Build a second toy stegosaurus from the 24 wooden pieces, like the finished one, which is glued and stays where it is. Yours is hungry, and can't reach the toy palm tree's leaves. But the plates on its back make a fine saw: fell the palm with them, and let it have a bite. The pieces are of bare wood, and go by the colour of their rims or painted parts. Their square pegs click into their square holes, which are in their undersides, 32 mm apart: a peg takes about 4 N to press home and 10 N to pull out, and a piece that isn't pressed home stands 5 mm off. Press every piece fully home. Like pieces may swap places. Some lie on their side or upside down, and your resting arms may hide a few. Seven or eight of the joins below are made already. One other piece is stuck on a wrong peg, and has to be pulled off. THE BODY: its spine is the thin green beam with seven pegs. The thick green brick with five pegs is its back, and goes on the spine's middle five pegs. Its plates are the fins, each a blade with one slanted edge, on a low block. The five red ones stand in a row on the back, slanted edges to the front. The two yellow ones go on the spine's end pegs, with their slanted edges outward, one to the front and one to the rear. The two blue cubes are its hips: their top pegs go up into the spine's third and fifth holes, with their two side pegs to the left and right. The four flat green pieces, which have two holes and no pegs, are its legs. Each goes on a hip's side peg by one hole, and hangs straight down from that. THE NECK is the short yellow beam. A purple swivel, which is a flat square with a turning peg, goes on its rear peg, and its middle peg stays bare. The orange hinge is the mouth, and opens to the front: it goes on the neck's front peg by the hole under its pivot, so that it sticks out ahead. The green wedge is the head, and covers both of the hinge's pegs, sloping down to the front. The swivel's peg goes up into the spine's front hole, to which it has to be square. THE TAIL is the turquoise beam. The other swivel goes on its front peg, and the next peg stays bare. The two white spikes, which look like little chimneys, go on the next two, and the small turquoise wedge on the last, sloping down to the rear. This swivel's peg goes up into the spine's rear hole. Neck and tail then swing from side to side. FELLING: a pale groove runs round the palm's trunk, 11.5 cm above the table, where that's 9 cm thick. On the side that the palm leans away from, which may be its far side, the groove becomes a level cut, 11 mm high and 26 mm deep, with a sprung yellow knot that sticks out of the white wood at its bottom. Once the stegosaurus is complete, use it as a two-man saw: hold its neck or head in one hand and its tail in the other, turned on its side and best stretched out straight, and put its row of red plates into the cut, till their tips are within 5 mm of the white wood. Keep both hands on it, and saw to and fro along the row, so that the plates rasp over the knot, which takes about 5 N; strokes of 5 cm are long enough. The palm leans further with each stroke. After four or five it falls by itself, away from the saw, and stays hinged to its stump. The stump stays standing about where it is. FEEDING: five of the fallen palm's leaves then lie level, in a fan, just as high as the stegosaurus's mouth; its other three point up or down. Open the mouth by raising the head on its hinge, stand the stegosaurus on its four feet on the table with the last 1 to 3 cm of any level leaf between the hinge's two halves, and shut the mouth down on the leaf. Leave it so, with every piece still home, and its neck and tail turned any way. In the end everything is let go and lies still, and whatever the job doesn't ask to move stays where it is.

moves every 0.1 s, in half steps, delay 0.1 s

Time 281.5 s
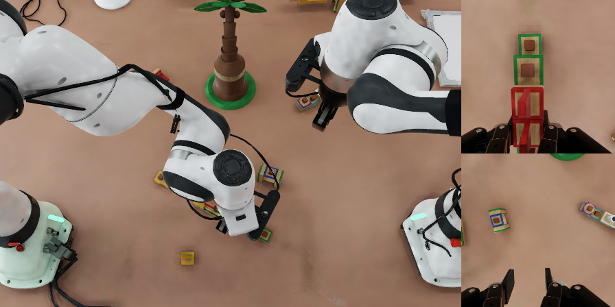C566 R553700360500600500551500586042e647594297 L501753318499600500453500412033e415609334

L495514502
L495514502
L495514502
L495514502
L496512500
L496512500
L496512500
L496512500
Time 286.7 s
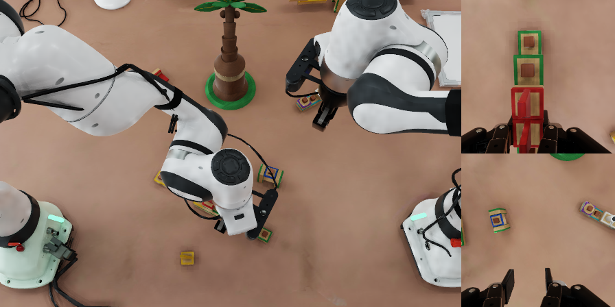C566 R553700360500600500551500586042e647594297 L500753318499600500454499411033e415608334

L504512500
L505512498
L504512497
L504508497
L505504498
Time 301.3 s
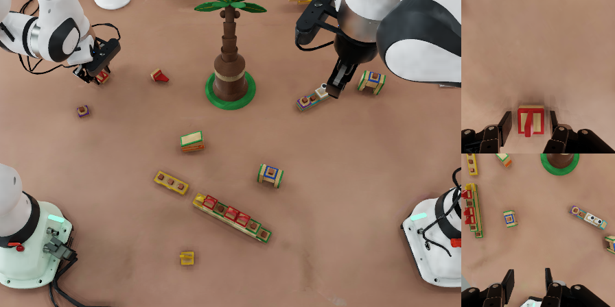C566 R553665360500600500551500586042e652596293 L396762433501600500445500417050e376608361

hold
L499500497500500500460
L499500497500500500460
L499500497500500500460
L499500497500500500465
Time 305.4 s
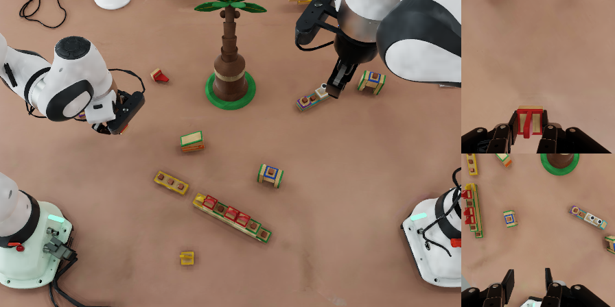C566 R553665360500600500551500586042e652596293 L420752381500600499446499416031e380593327

L546470438503494499490
L554470431
L544472442
L545470440
L544470437
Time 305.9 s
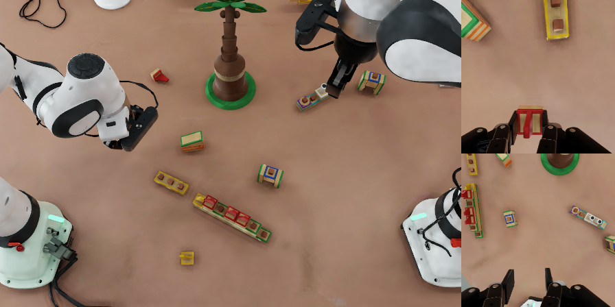C566 R553665360500600500551500586042e652596293 L430750370500600500447500415031e381592321

L551470430
L542472443
L543472439
L546472438
L554470431500494500490
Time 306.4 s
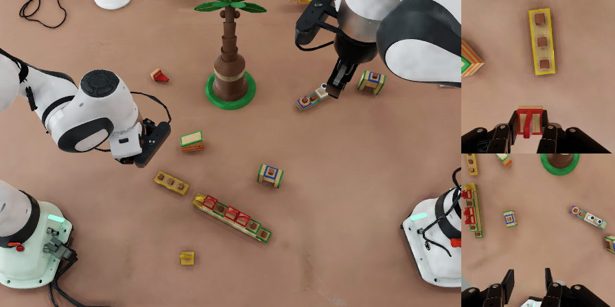C566 R553665360500600500551500586042e652596293 L439748359500600500447500415031e381592316

L548472444
L554470445
L559470443
L568470436
L556472446
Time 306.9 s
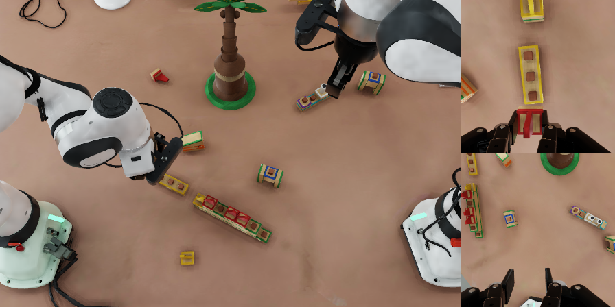C566 R553665360500600500551500586042e652596293 L448747348501600501448501414031e382592313

L560474441
L561476440
L570478431
L560482441
L564484439496498503490
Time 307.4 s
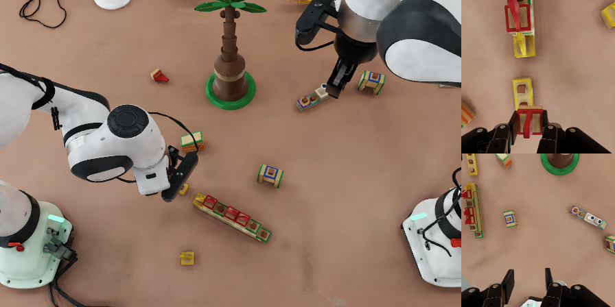C566 R553665360500600500551500586042e652596293 L458744337502600502449503414031e383592310

L568488439495498504490
L578490430494498503490
L568494441494498503490
L570494435492498503490
L573494435493498505490
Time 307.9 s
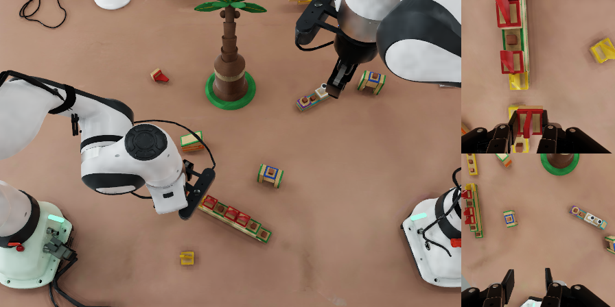C566 R553665360500600500551500586042e652596293 L468742328502600503451504413031e385593311

L580492429493500505490
L568492439493500505490
L574492437494500503490
L577494436494498503490
L584492431494498503490
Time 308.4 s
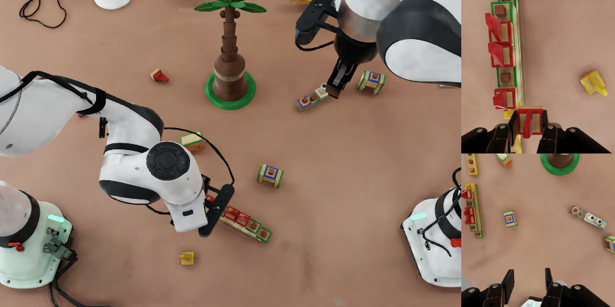C566 R553665360500600500551500586042e652596293 L478741318502600503451504413031e392594317

L572492441493498505490
L576492443493500505490
L580494447495500504490
L590492446495498504490
L576494454497498505490
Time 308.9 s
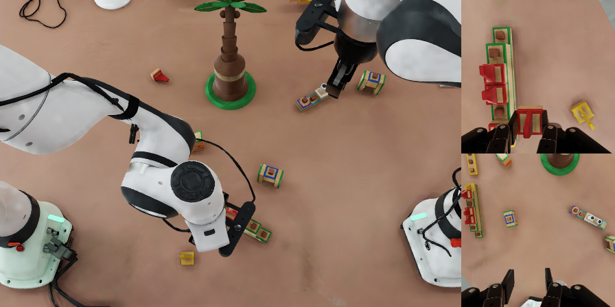C566 R553665360500600500551500586042e652596293 L491740307503600502451503413031e400598323

L582496455497498505490
L589498459497498505490
L601496458
L586496466495498504490
L587504494495498504490
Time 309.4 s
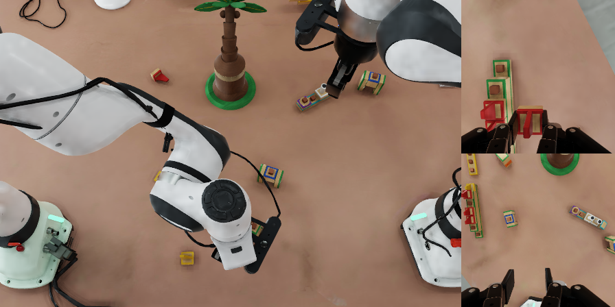C566 R553665360500600500551500586042e652596293 L502739299502600502452502412031e409603327

L585508518
L585510536
L571506528
L550508529
L531508528498500504490
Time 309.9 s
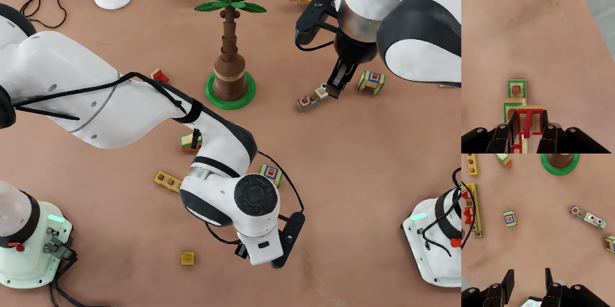C566 R553665360500600500551500586042e652596293 L513742303502600501454501411031e417609331

L521506529
L518502530
L518498525
L519496524
L519494519
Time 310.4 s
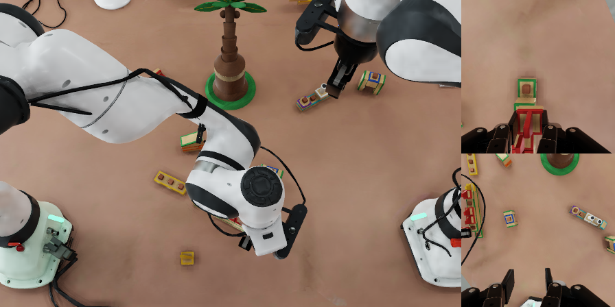C566 R553665360500600500551500586042e652596293 L514745308500600501456501410031e419611333

L520498513
L520504509
L522506505
L523502503
L524498501
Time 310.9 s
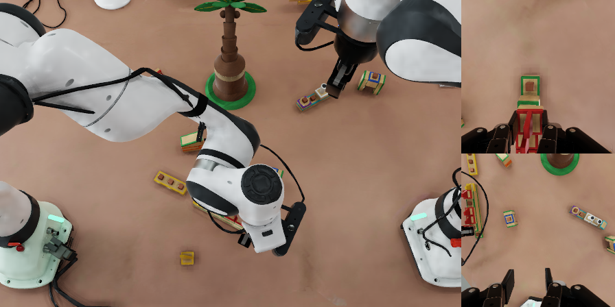C566 R553665360500600500551500586042e652596293 L514746309500600502455501411031e420612334

L524494501
L524490501
L523490503
L520490501
L513494500
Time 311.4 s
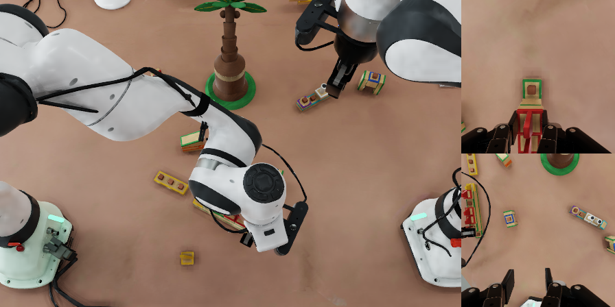C566 R553665360500600500551500586042e652596293 L516746310501600501454501411031e421613334

L503498499
hold
L493500496
L493498496
L495496497
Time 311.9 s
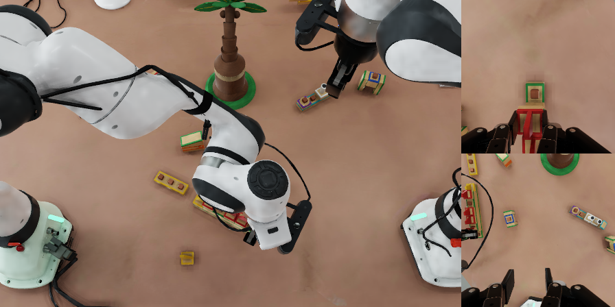C566 R553665360500600500551500586042e652596293 L517746310501600500454500411031e421614335

L496496498
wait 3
L495500502
L492500503
L488502505
L483504507
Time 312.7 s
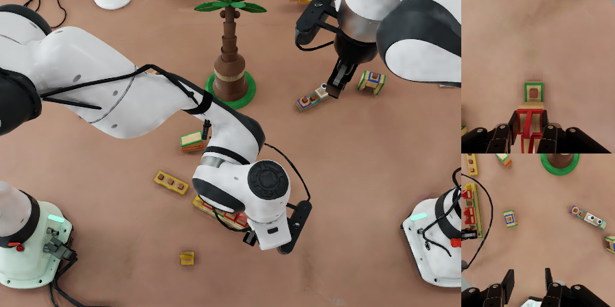C566 R553665360500600500551500586042e652596293 L517746310500600500454500411031e421614335

L483506507
L482506504
L486506501
L487504500
L489504499
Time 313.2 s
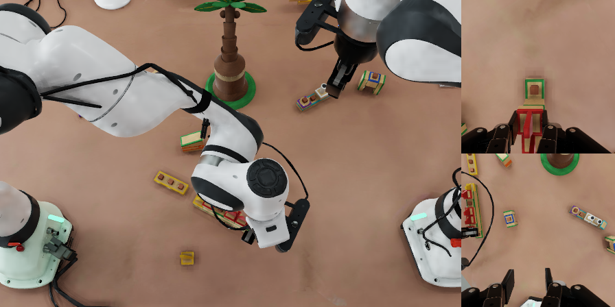C566 R553665360500600500551500586042e652596293 L516747311499600500454500411031e421614336

L491502500
L493502501
L493502501
L493502501
L493500501
L495498502
L496496503
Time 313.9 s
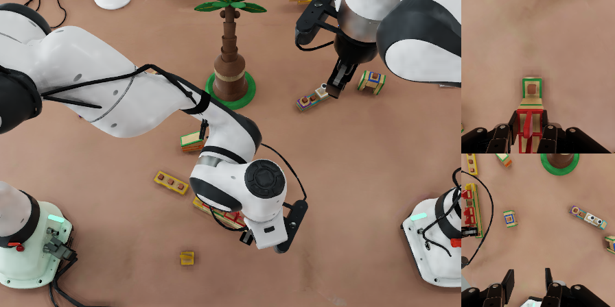C566 R553665360500600500551500586042e652596293 L515748310500600499454499411031e421614336

L497494505
L497494505
L497494505
L500496504
L500498504
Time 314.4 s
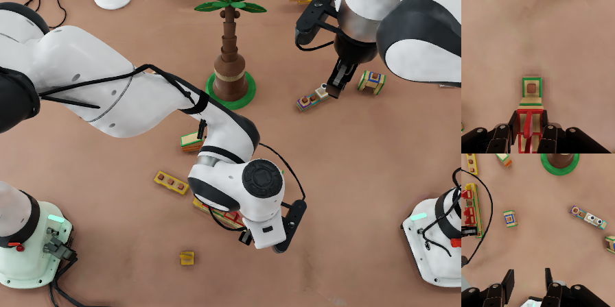C566 R553665360500600500551500586042e652596293 L514748310500600499454499411031e420613336

L501500503
hold
hold
hold
hold
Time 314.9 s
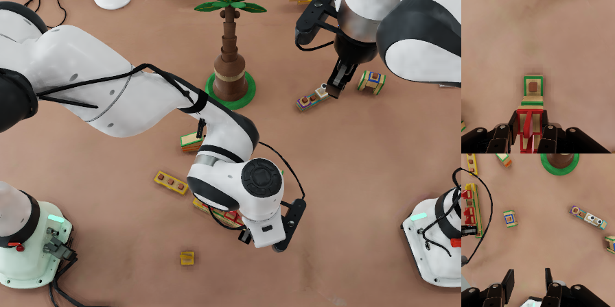C566 R553665360500600500551500586042e652596293 L514747311500600500454500411031e420613336

hold
L499502497
L498502499
L497502501
L497502501
L497502501
L497502501
L497504501
hold
L500504500
L500504500
L500506500
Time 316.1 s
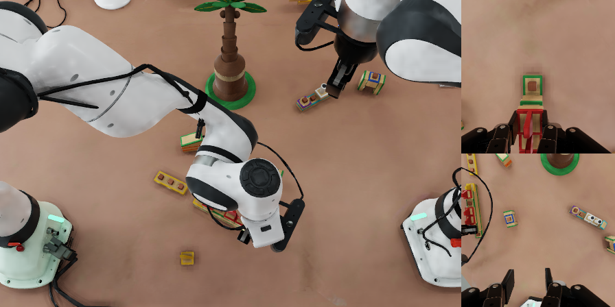C566 R553665360500600500551500586042e652596293 L514748311500600500454500411031e420613336

L500510500
L502512501
L503514499
L503512499
L503512499
L503512499
L503512499
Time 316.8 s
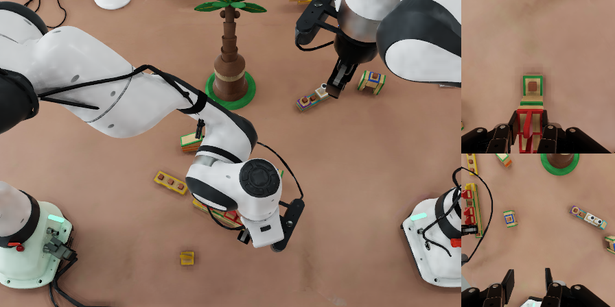C566 R553665360500600500551500586042e652596293 L514748311501600500454500411031e420613335

L503510499
L503510499
L504508497
L504508497
L504504497
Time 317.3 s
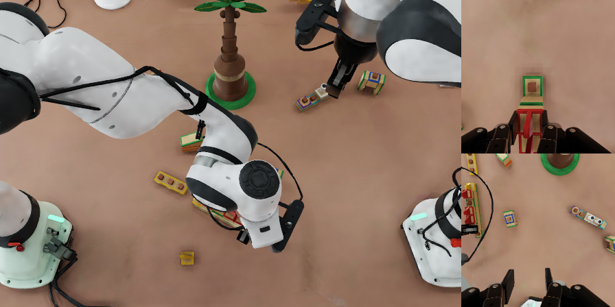C566 R553665360500600500551500586042e652596293 L513749311500600500453500412031e420613335

L505502498
L505502498
L505502498
L505502498
L505500498
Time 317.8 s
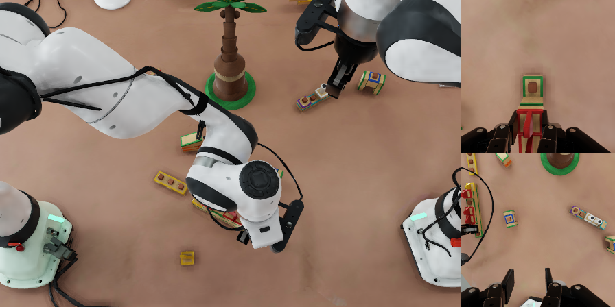C566 R553665360500600500551500586042e652596293 L513750311500600500454500411031e421614336

L505500498
L504500497
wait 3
L496510498
L495520497499502502490
L491528495
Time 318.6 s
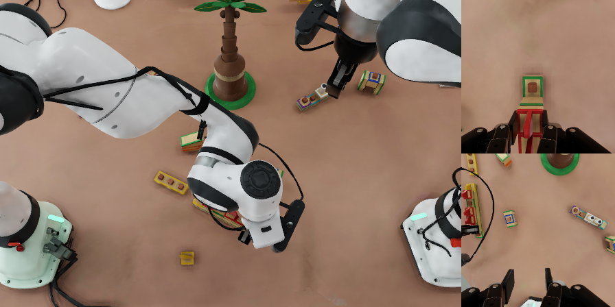C566 R553665360500600500551500586042e652596293 L514750311500600500454500411031e421614336

L488532496498500504490
L487532495
L484538496
L484538496
L484538496
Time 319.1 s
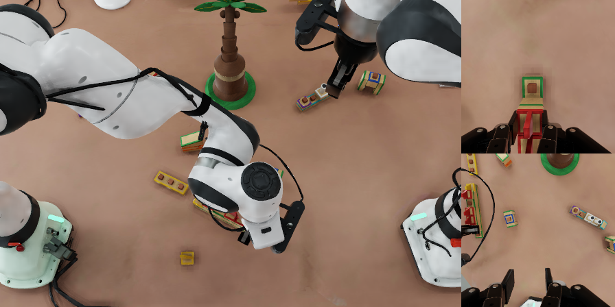C566 R553665360500600500551500586042e652596293 L514751311500600500454500411031e422615336

L488528496
L492516498
L496516498499500502490
L500514500500500500490
L500514500
L500514500
L500514500
L500514500
L500514500
L500514500
L500514500
L500514500
L500514500
L500514500
L500514500
L500514500
L500514500
L500508500
L500502500
L500502500500500500514
L500502500500500500511
L500502500500500500511
L500500500500500500507
hold
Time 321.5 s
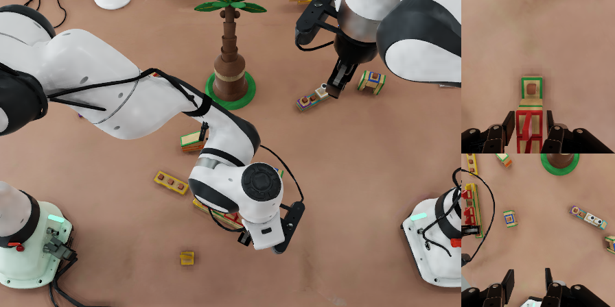C566 R553665360500600500551500586042e652596293 L514751311500600500454500411042e422615336

L498494504
L498494504
L498494504
L498494504
L498494504
L496494503
L496480503
L496466503
L496440503
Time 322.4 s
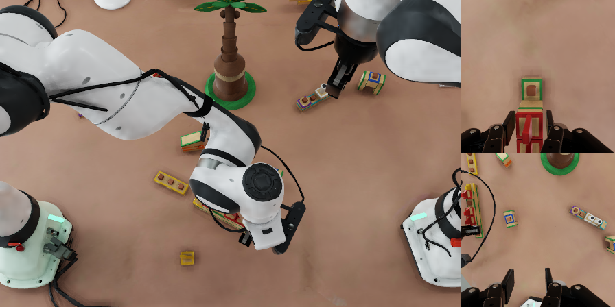C566 R553665360500600500551500586042e652596293 L515751311500600500454500411042e422615336

L493418501
L467412514498496504500
L441416530497492505500
L438442531495492504500
R490510493500498500482 L419464543495490504500
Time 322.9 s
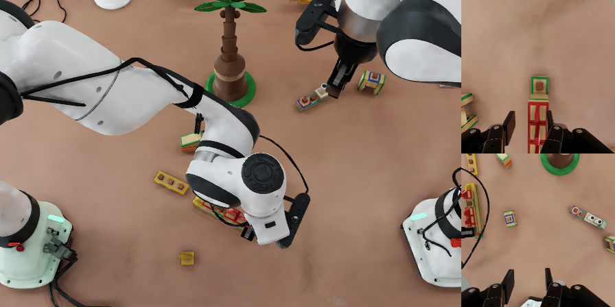C566 R553665360500600500551500586042e652596293 L515739313502600502456503410042e416609334

R481518485499496502482 L406480545495488504500
R473528479499494502483 L397486550495486504500
R475528482 L414488538496488503500
R462542473501494503500 L412484542496488503500
R452552463502492505500 L412482542497486501500
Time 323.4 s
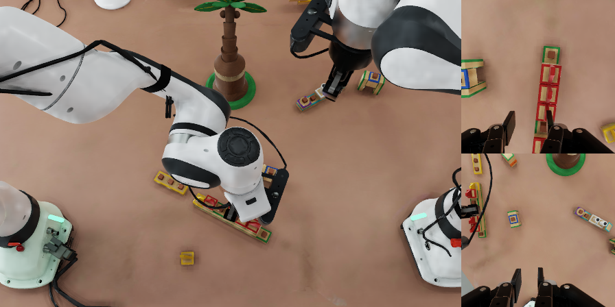C566 R550667357499600500549501587024e651596293 L504736323501600501465502406042e406602332

R441564453502488505500 L407480548497484501500
R453554461503490504500 L419482541497488501500
R453556461501492503500 L415482546500488500500
R449556460500492504500 L412482546500486500500
R442562456501492507500 L406482550500484500500
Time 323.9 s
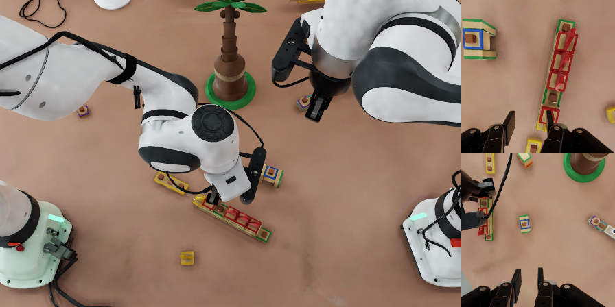C566 R541677349496600500542502591024e649595295 L492733332500600500475500403042e396597325

R453554461502494505500 L419486541500488500500
R452556459502494505500 L417486546500486500500
R448558457502494505500 L416486548500486500500
R442562451502492505500 L409486556500484500500
R453552460500494504500 L422488549502488501500
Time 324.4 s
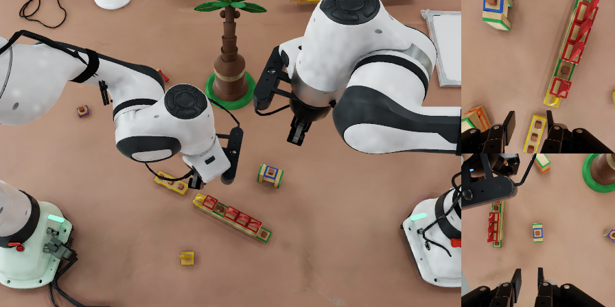C566 R533685343493600500536503593024e645594297 L481731340500600500484500401042e389594318

R452556459500494504500 L418488552502486501500
R448558457500494504500 L417488551500484500500
R442562451502492505500 L408486555500482500500
R452554459500494504500 L419488546500486500500
R451556456500494504500 L416488548500486500500
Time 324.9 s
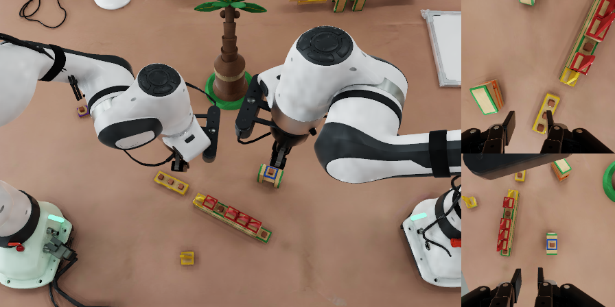C566 R524694335490600500529503596024e639592301 L470729350500600500494500400042e382592311

R448558457500494504500 L414486547499486502500
R440562450502492505500 L405486552499484502500
R452552459502494505500 L417490542499486502500
R448554457503494504500 L429490532497490501500
R445554458503492504500 L436492523496490503500
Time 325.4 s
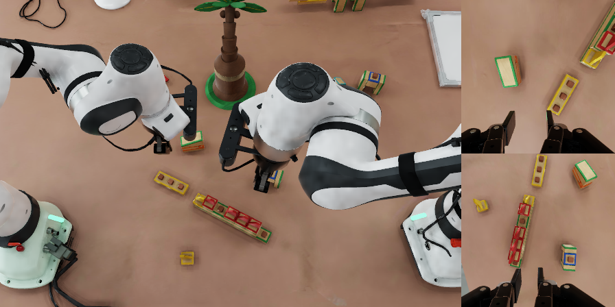C566 R514705326487599498523505597024e630592306 L458726361501600502504502400042e377592305

R437558456504490505500 L440494520496492503500
R447548463504492505500 L449496516496494503500
R444552461504492505500 L458498507
R440554459504492505500 L467500498
R432558453504490505500 L474500493
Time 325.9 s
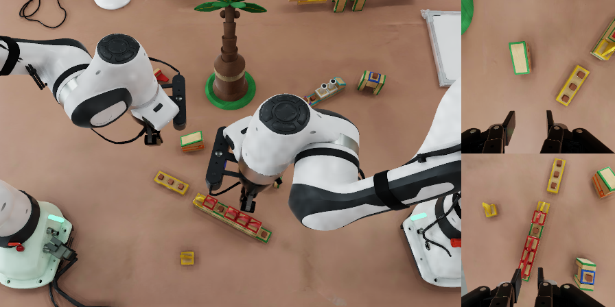C566 R507713320484599499518504598024e621593310 L453725364500600502508502400042e375592303

R443548458503492504500 L475500491
R440552455502490505500 L477500492
R437554453502490505500 L478500495
R430560447503488506500 L485500499
R444550452502492505500 L492500498
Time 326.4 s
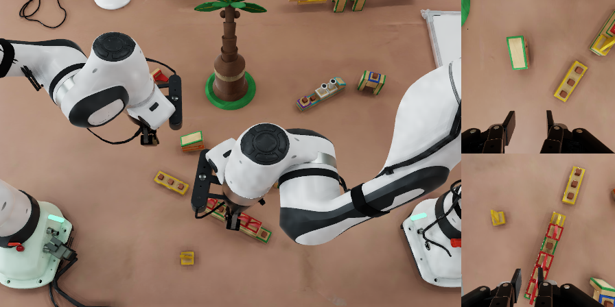C566 R498722313482598500511503599024e610595317 L450726364500600500508500400042e374592302

R440552450502492505500
R437554453502490505500
R430558449503488508500 L505500498
R441550458502490505500 L504500500
R440554455502492505500
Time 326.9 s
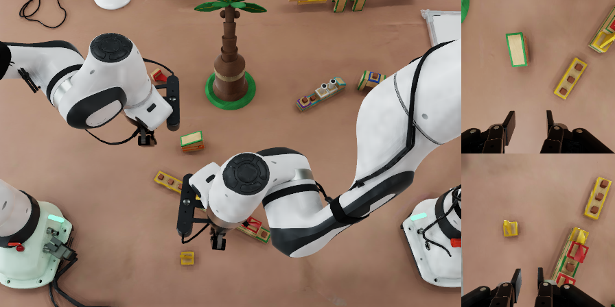C566 R489731304479598499505502600024e598601322 L449725363500600501507501400042e374592300

R441550458503492506500
R443546458503492508500
R447542459503492508500
R455538465502494505500
R460530472503494506500
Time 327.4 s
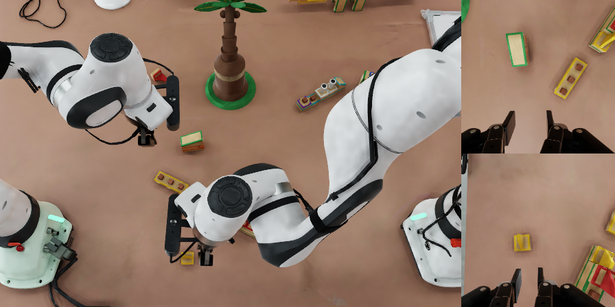C566 R481739298477597498499502600024e587607323 L449725363500600501508501400042e374592300

R465524477503496506500
R470518480503496506500
R474516482502496505500
R475514482502496505500
R475514482502498505500
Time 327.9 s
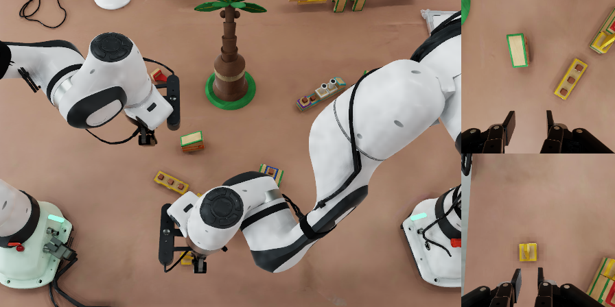C566 R477743295476597498497501600024e582611323 L450725363500600501507501400042e374592300

R475516482502498505500
R479512484
R484510487
R488506489
R489504492
